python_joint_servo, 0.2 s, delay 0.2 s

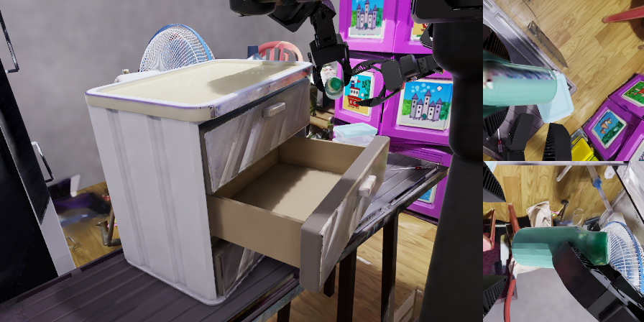R joints 67 -115 -28 -148 -28 41 -45, 405 -152 226, 85 40 -35, 43 -13 89, 80. L joints 85 151 88 -100 136 52 37, 408 -68 254, 12 -46 -88, -73 -64 24, 52. Camera -162 733 457, 72 -57 -40, -64 -77 -7
right.servo_j([1.170, -2.006, -0.493, -2.592, -0.486, 0.718, -0.786])
right.gripper.move(0.080)
left.servo_j([1.479, 2.639, 1.543, -1.746, 2.373, 0.916, 0.653])
left.gripper.move(0.052)

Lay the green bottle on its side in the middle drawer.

right.servo_j([1.072, -1.922, -0.372, -2.610, -0.384, 0.686, -0.715])
left.servo_j([1.477, 2.574, 1.571, -1.820, 2.355, 0.941, 0.605])
left.gripper.move(0.039)
